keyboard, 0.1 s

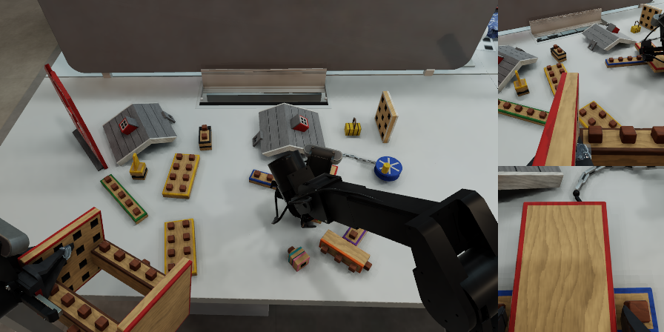R 127 669 485, 26 71 66, 93 1 -37, 72. L -293 480 252, 47 31 83, 87 1 -49, 16. Camera 701, -3 77 64, 100 3 0

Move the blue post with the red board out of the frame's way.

R> x4 L> x16
